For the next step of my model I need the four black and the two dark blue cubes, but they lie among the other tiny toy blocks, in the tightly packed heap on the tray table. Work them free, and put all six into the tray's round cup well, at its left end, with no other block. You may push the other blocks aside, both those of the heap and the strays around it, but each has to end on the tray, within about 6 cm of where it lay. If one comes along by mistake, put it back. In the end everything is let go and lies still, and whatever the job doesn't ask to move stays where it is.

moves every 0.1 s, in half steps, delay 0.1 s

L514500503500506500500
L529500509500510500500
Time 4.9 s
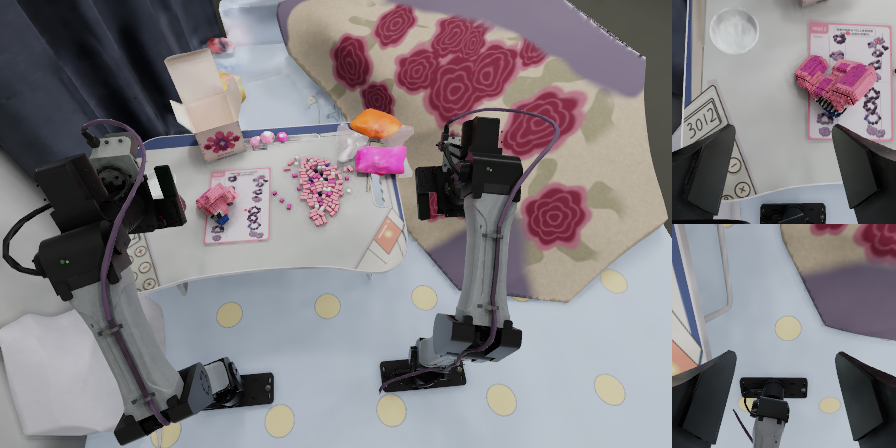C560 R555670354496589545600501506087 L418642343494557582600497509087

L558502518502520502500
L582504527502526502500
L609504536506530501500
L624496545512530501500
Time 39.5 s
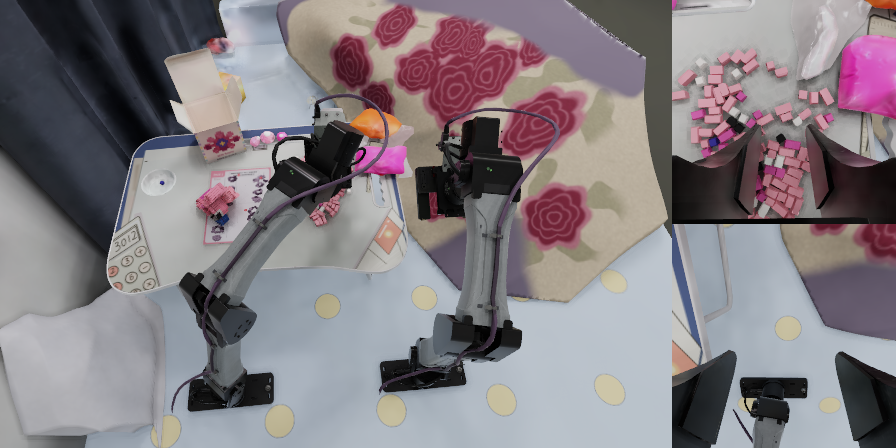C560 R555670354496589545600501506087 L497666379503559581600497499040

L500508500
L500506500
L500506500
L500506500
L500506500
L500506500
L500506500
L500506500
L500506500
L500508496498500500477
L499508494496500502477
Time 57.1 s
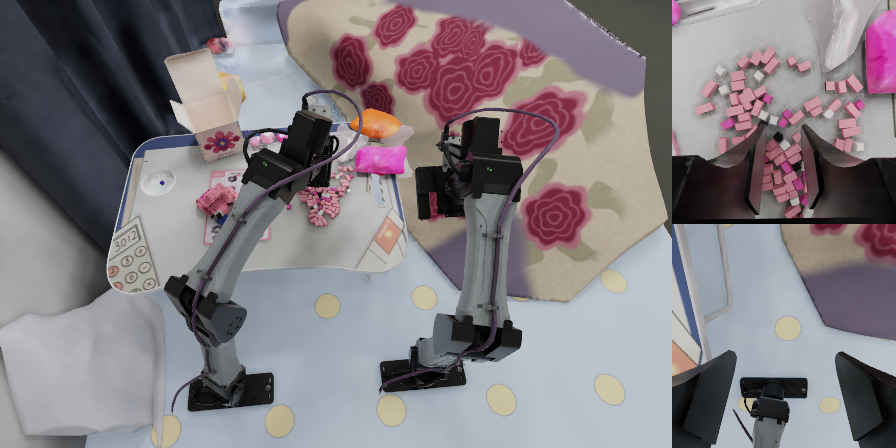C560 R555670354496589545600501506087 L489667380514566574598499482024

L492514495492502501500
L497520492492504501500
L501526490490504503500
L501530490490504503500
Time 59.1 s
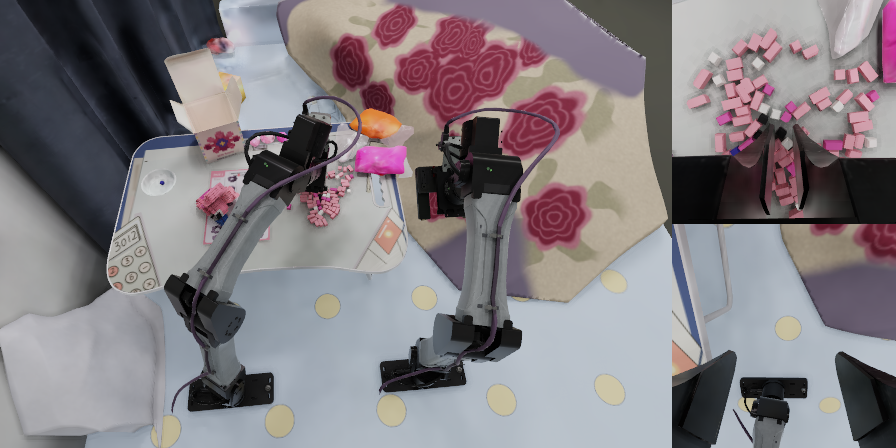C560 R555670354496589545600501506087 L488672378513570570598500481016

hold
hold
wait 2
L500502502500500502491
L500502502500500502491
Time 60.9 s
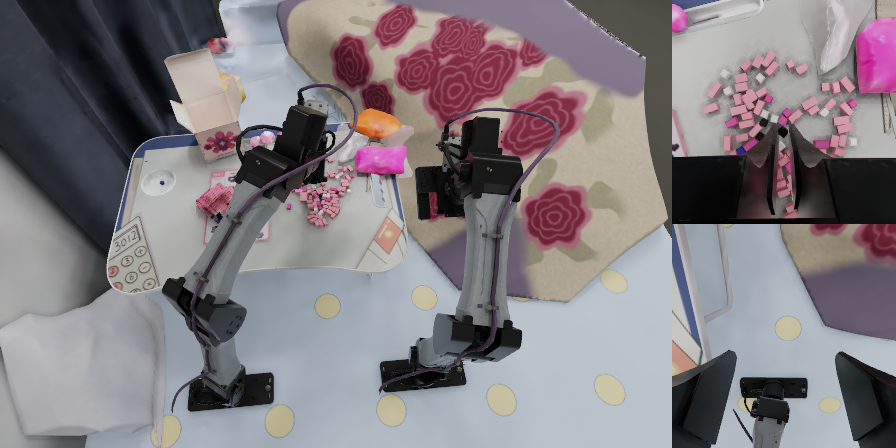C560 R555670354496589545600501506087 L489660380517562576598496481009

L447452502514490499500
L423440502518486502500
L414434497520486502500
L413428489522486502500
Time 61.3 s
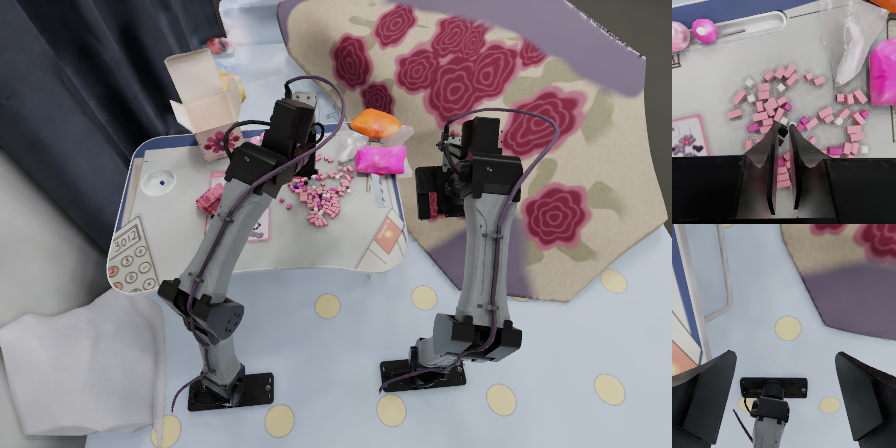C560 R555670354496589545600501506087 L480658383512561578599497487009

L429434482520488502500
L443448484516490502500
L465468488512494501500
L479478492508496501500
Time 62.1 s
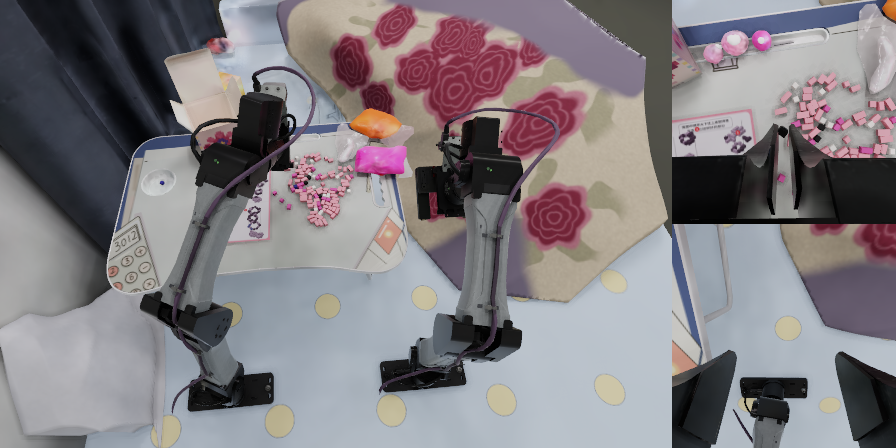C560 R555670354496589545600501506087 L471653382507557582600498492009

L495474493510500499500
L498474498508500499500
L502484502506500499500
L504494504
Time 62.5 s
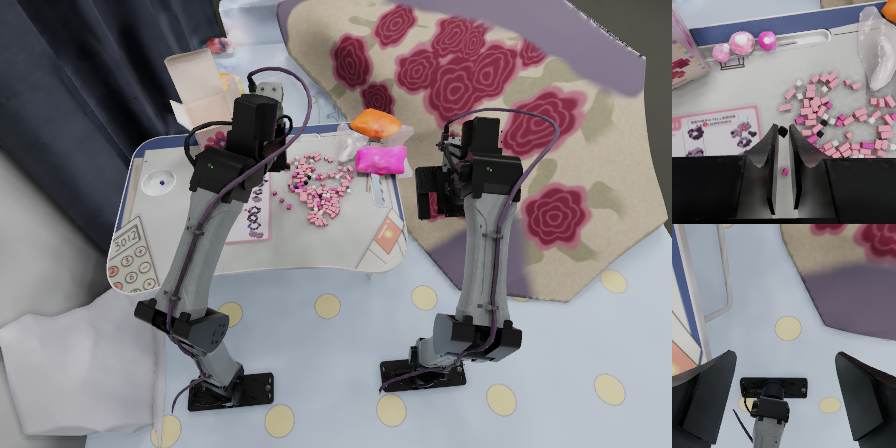C560 R555670354496589545600501506087 L469650380507555583600499493009

L504496504
L502498504
hold
hold
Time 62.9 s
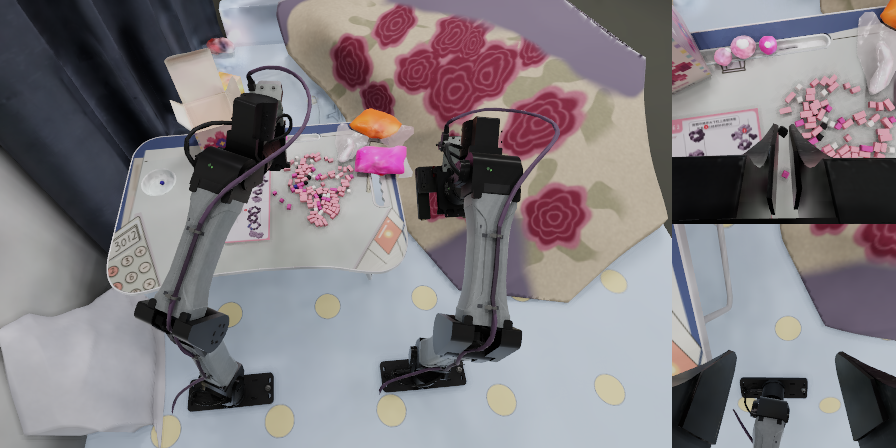C560 R555670354496589545600501506087 L469649381507554584600499493009

hold
L488498501500498500500
L472494501502496500500
L444490500502490500500
L416484499504486500500
L386484494504482500500
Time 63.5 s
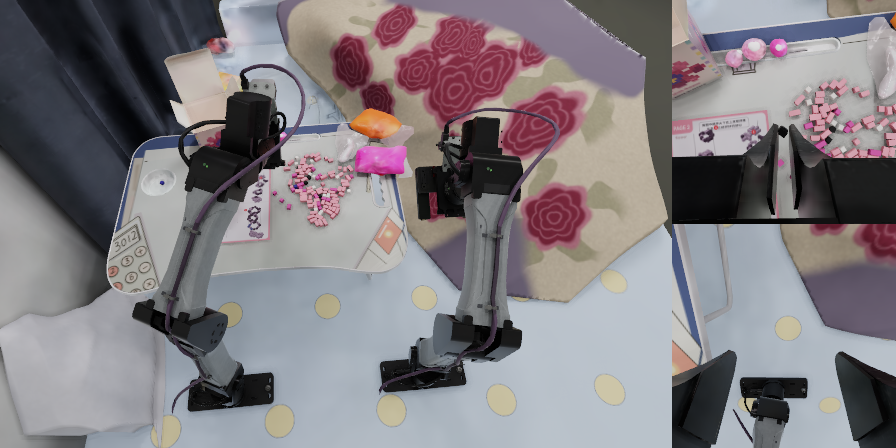C560 R555670354496589545600501506087 L464649382503553585600500497009

L370488492502480498500
L362496491500478498500
L366504496498480498500
L372520496494482497500
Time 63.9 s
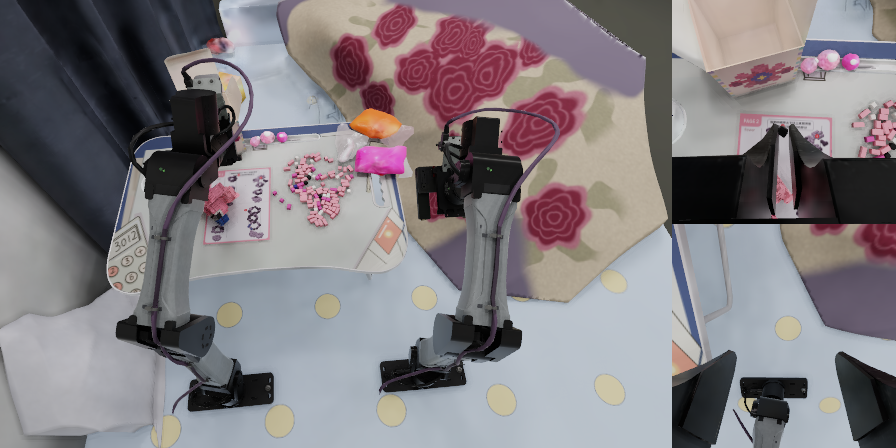C560 R555670354496589545600501506087 L440645381488551585599500514009

L375528499494484497500
L377540499490486495500
L379544499491488493500
L385558504487490493500
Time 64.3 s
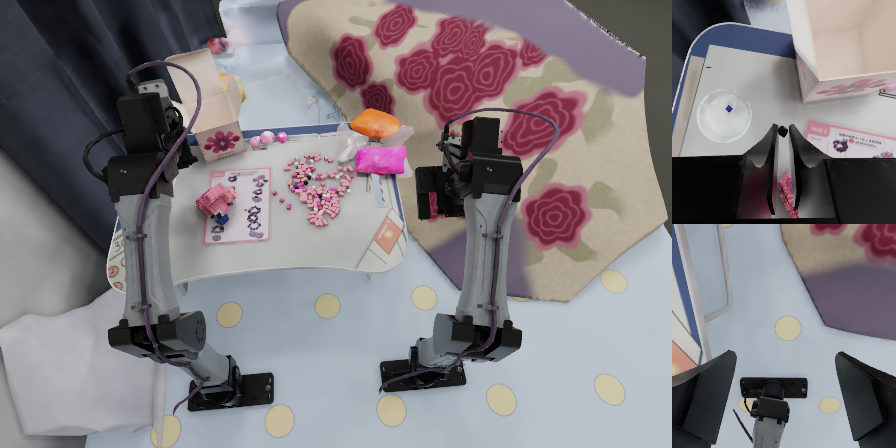C560 R555670354496589545600501506087 L415649380475553581595500530009

L390584510481492490500
L415610521475496487500
L433628525469500485500
L463624524472504483500
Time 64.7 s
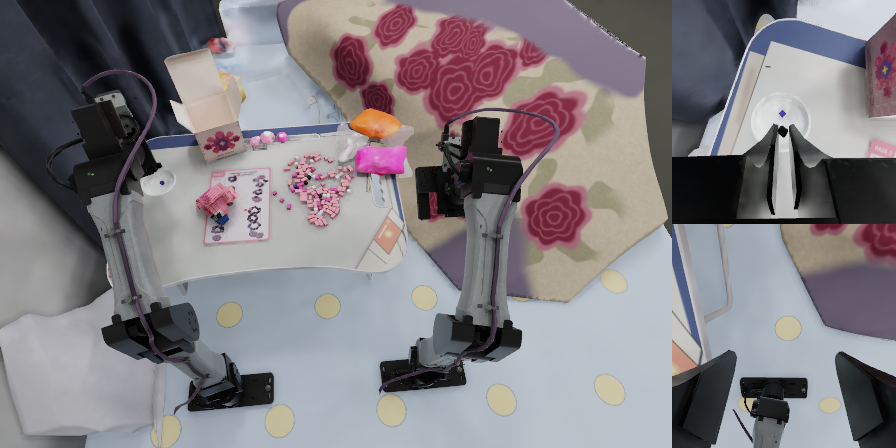C560 R555670354496589545600501506087 L396656379468558575592500540009

L478610522474504483500
L492590515479506486500
L499578514483506488500
L503562508487506489500
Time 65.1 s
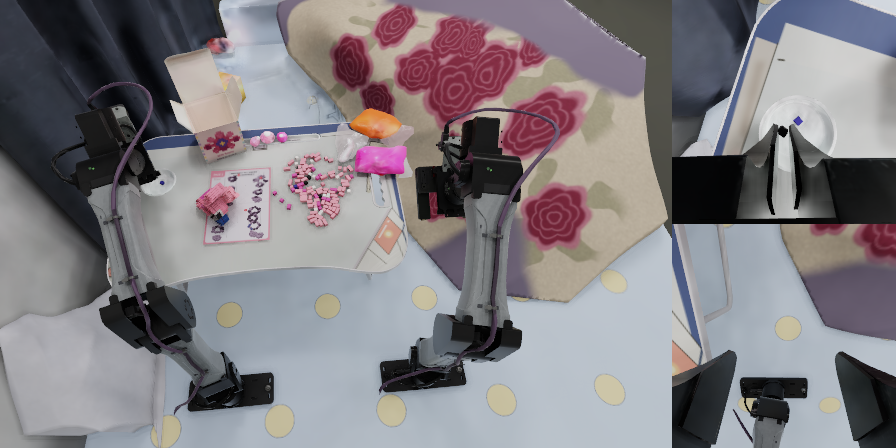C560 R555670354496589545600501506087 L391668381470567568592501540009

L503550510489504491500
L501540510491504491500
L501538510491504491500
L501538510491504491508
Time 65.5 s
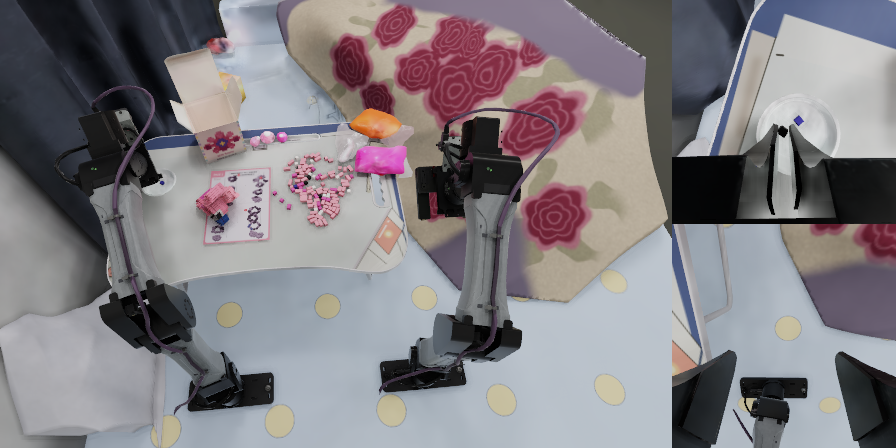C560 R555670354496589545600501506087 L392670381471568567592501539009

L501536508493504491508
L501528506495502493506
L504518500496502496500
L504512498
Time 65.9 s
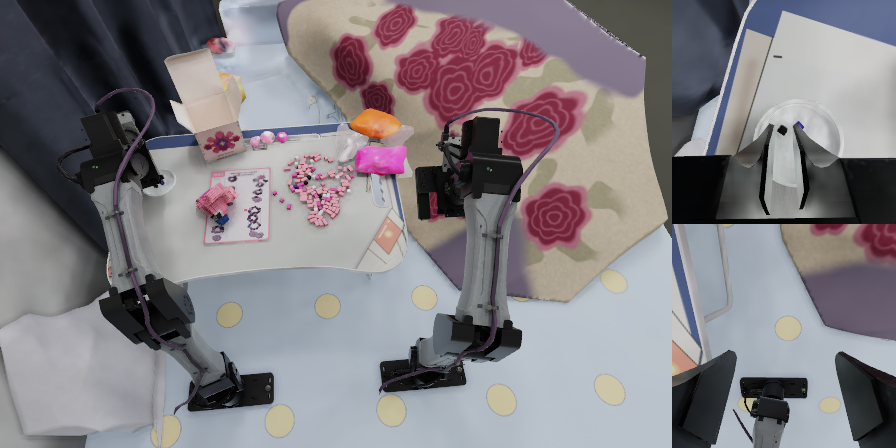C560 R555670354496589545600501506087 L391674382473570566592499538016

L502510498
L500508498
L500506498
L500506498
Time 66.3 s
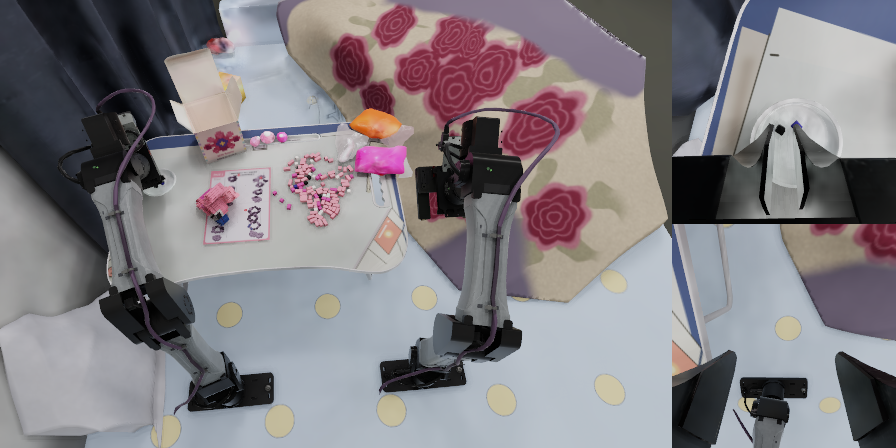C560 R555670354496589545600501506087 L392675382475571565593498538016

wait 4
L500482500504500502500
L502466498508500503500
L514434498515500506500
L527400495525502511500
L563368493533508514524
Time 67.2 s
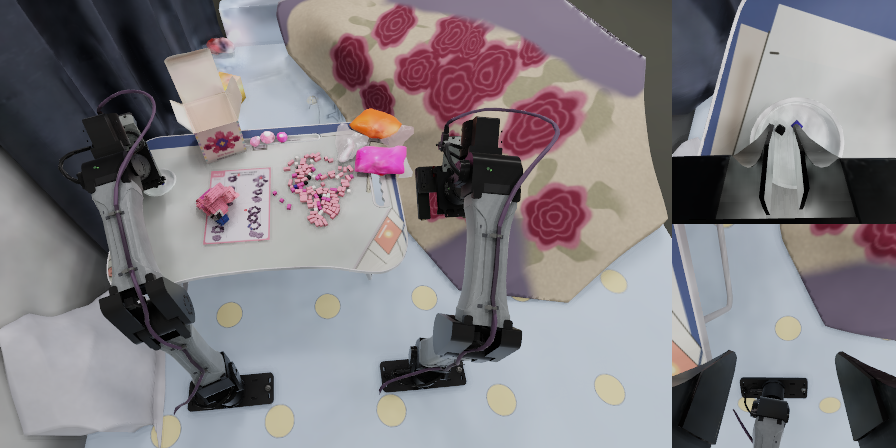C560 R555670354496589545600501506087 L392674382475571566593498538016

L598344484539512514524
L637340482541518514514
L649350478539518510500
L651382476532518505500
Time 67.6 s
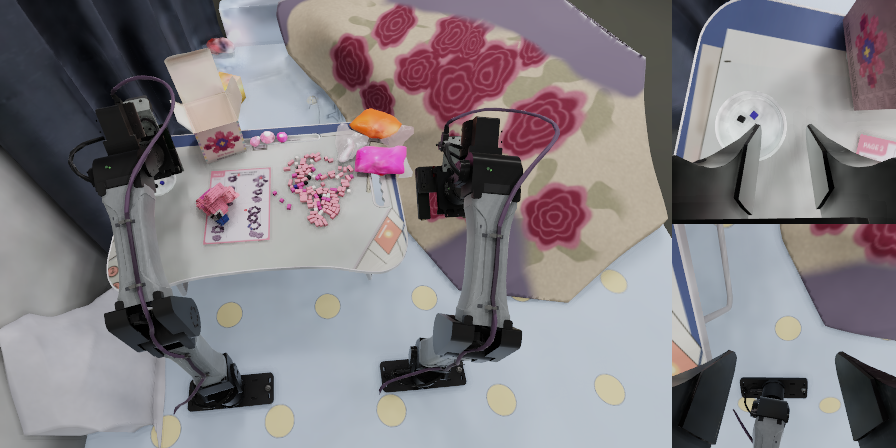C560 R555670354496589545600501506087 L408660383479561576596499527040

L647410479524516503500
L647436479518516500500
L647446477514516499500
L643458475512516497500
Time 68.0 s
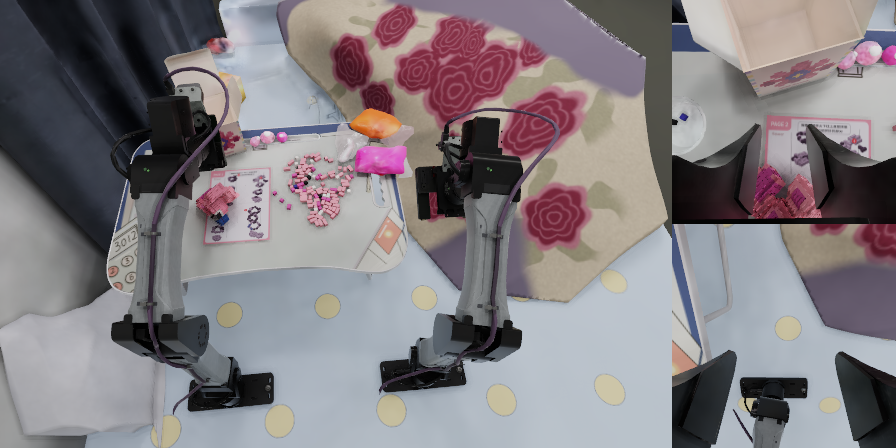C560 R555670354496589545600501506087 L435653383492555583600500510040

L641466475510516497500
L637486478504516496500
L634504486498514496500
L617524494492510495500
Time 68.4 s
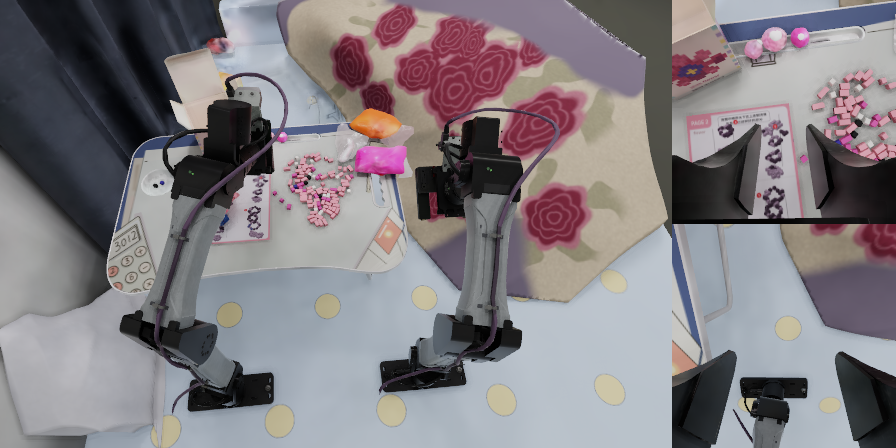C560 R555670354496589545600501506087 L462652380506554584600500493040

L602544501488508497500
L571550497486504499500
L551546497486500499500
L531538495488498499500
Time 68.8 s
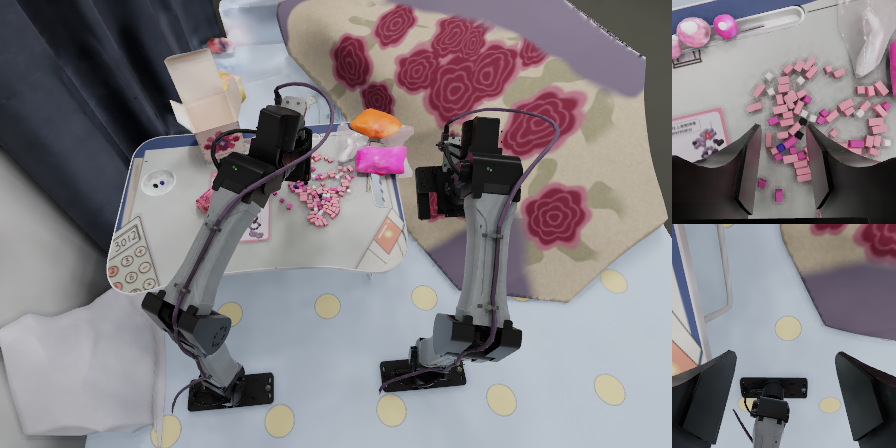C560 R555670354496589545600501506087 L479661381514560579599499483040

L521536496488496499500
L511524493490496499500
L507516491494496499500
L507510489494496499500
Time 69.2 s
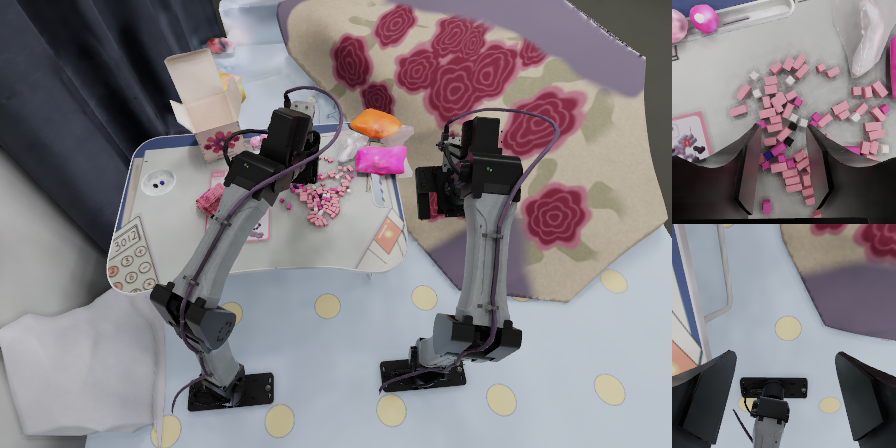C560 R555670354496589545600501506087 L481665382514563576599499483040

L505508487
L505504488
L505504488
L503504490
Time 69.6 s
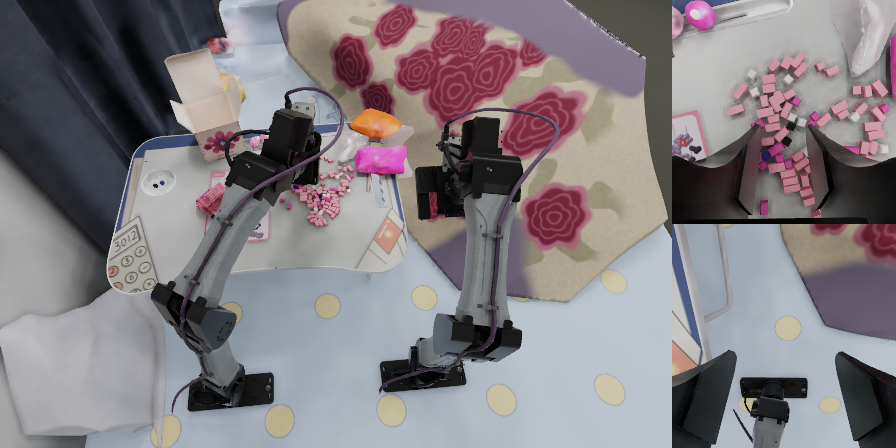C560 R555670354496589545600501506087 L482666381514564576599498484040

L499502494
L496500498
L496498500
L498494502
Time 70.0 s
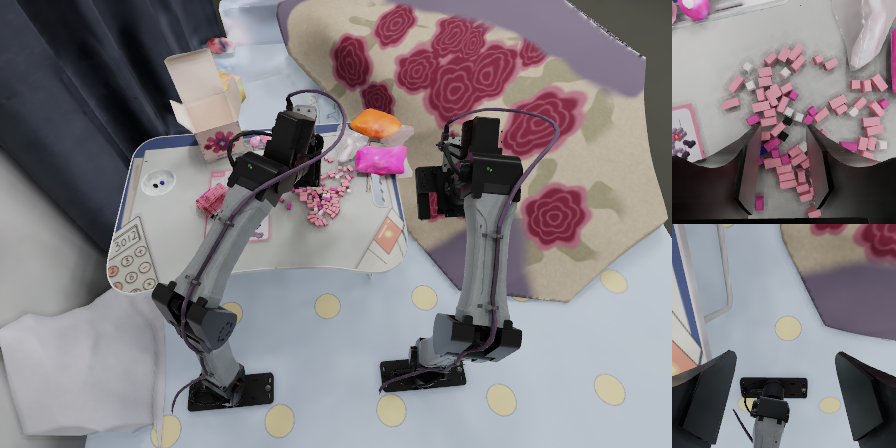C560 R555670354496589545600501506087 L482667380513565575599498485040

L500494502
L500494502
L500492500
L502492500
L500492500
L500492500
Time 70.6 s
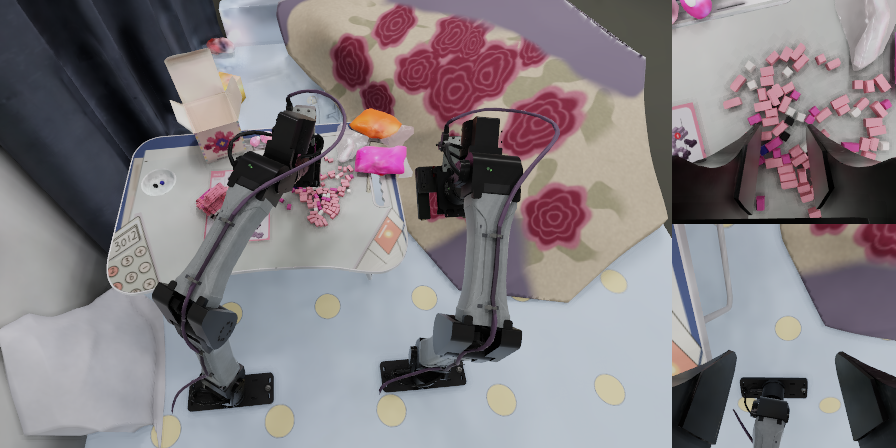C560 R555670354496589545600501506087 L482667380512565575599498485040

L500496500
L500496500
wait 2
L509498509506502499467
L518498516510502499467
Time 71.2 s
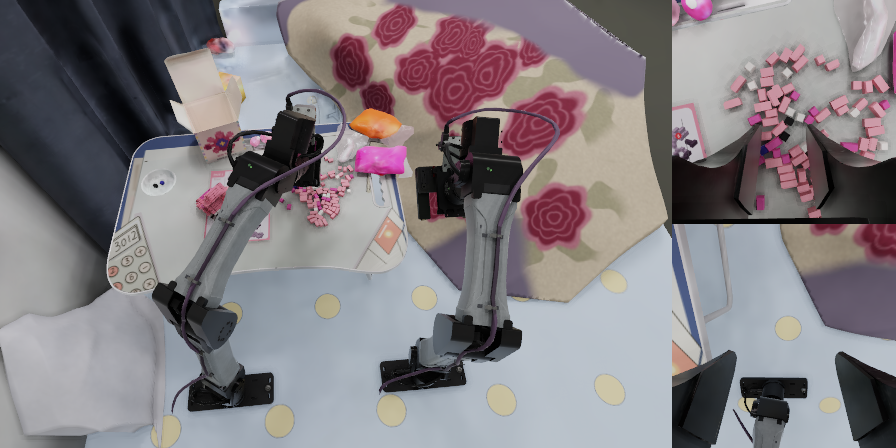C560 R555670354496589545600501506087 L482667380512565575599498485033

L516502516510500499481
L513510513506500501500
L501520508500500502500
L493524505498500502500
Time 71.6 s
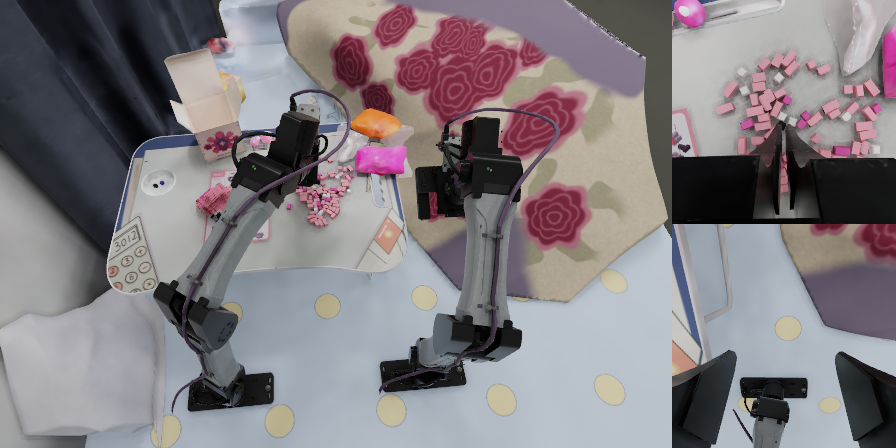C560 R555670354496589545600501506087 L484666381513563576599498485003

L494532503496500504500
L494534503494500503500
L496526504
L496524504496500502500
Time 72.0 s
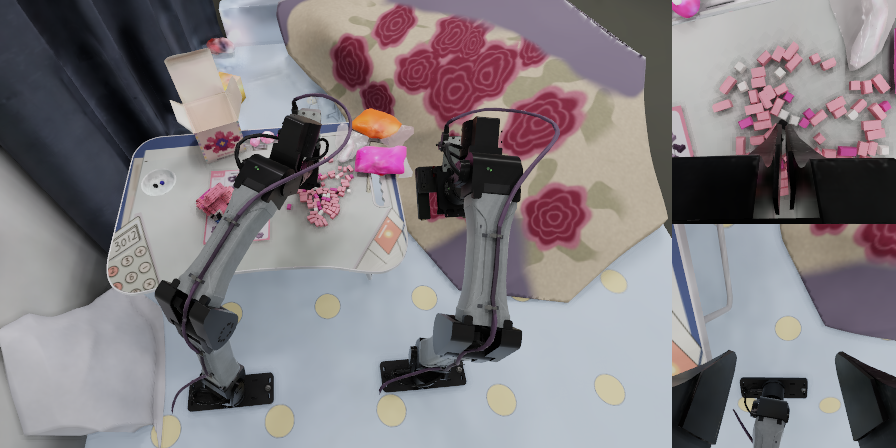C560 R555670354496589545600501506087 L484669380512566575599499485003

L498524504
L498520502
L498516502
L498512504500500500500
L496512504
L496512504
L496514504
L496514504
L496512504498500502537
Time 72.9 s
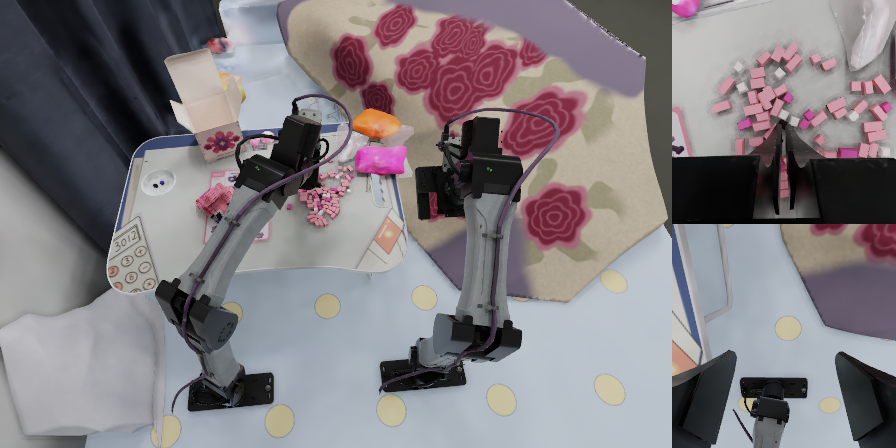C560 R555670354496589545600501506087 L484670381512565575599499485003

L496514502498500502537
L496514500498500502523
L496514498
L496512496
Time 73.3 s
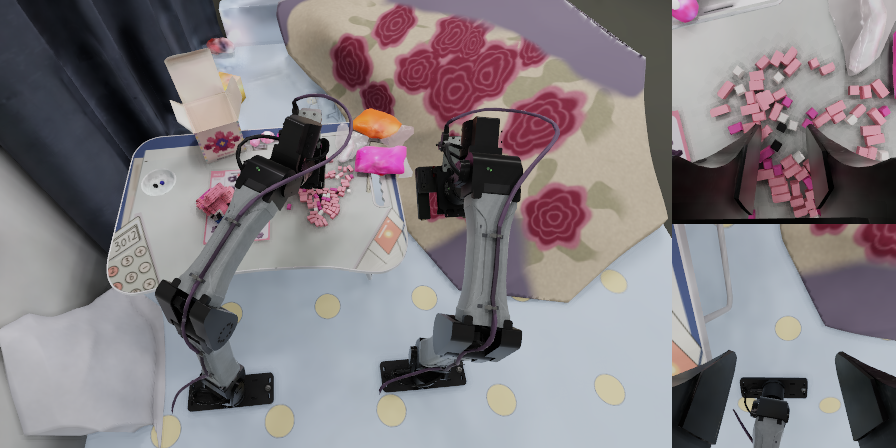C560 R555670354496589545600501506087 L484670381512564576599499485040

L496512496494502503500
L496512496494500503500
L498500496498500502500
L500486500502502500500
L500478500502502498500
L502470502504500496500
L502470502
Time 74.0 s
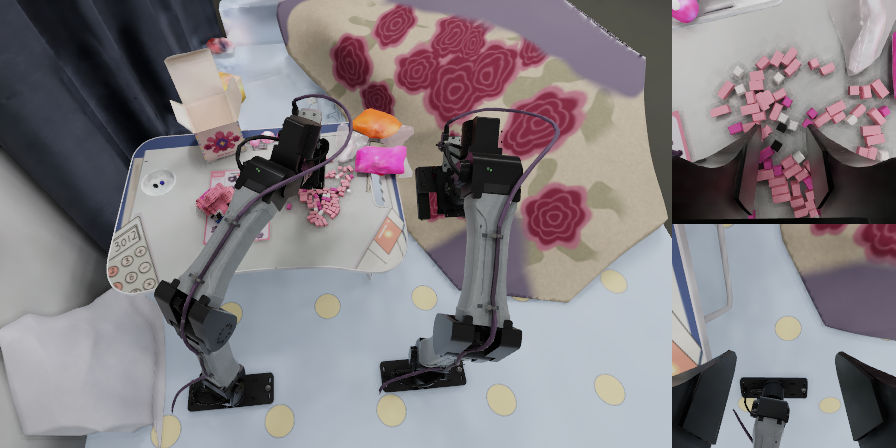C560 R555670354496589545600501506087 L484670381512564576599499485040

L504472504506500497500
L505474507506500497500
L505474509507500495500
L505474509509500495500
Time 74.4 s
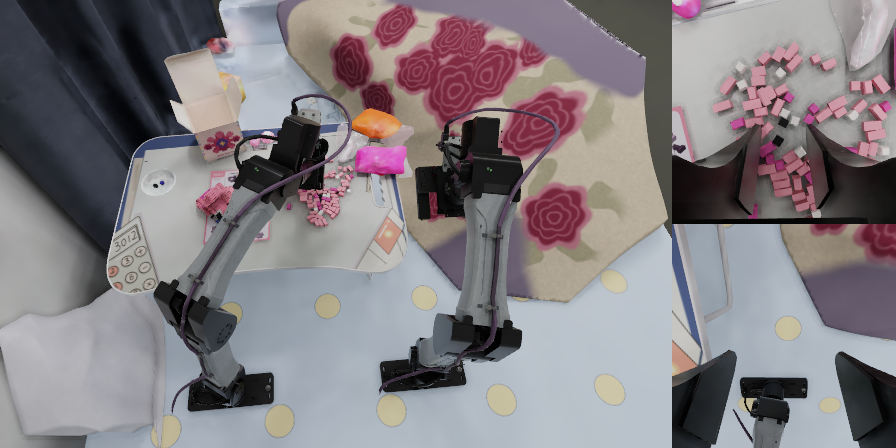C560 R555670354496589545600501506087 L484669380512565575599499485040

L507472509509500495500
L505474509509500495500
L505478509506500497500
L505490507
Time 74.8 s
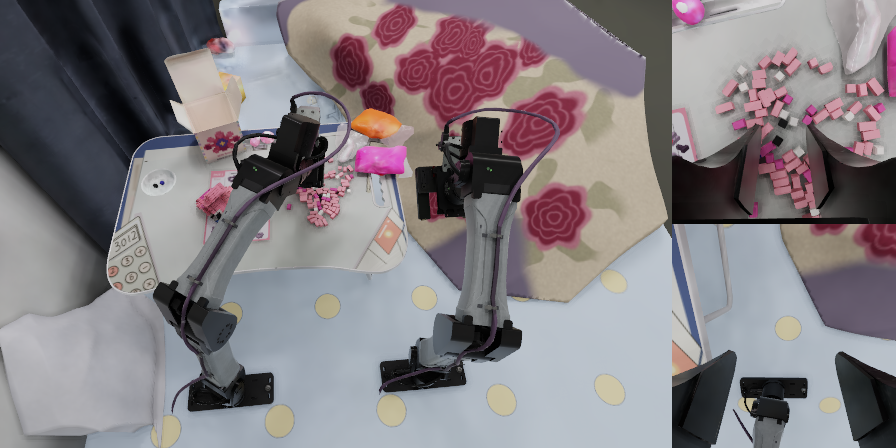C560 R555670354496589545600501506087 L484667381513563576599499485040

L504496504
hold
hold
hold
L493502491494500499478
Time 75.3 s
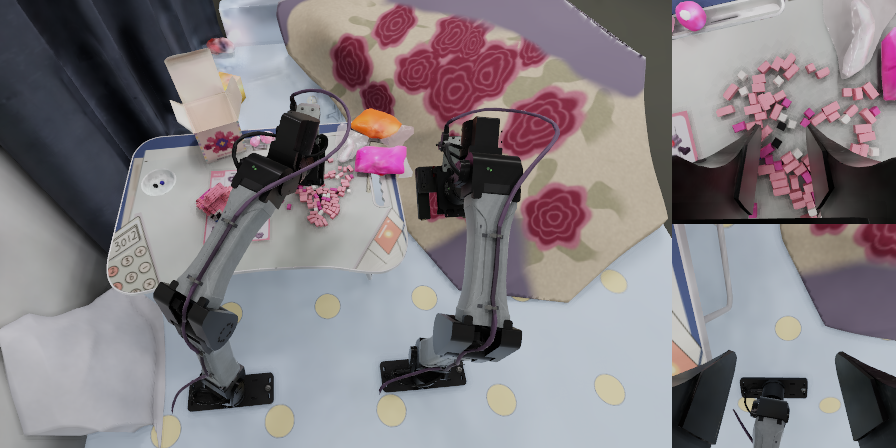C560 R555670354496589545600501506087 L484666381513562577599498485040

L486504482490500501478
L484504480490502501487
L484514480488500503500
L488520483488500503500
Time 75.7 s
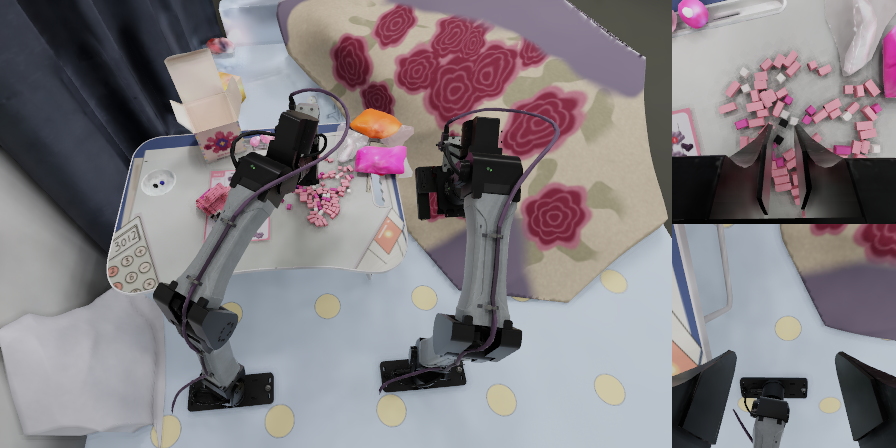C560 R555670354496589545600501506087 L484666381513564576599498485019

L492524485490500503500
L495526487490500503500
L497530490490502503500
L495536487489502505500
L495542487487500505500
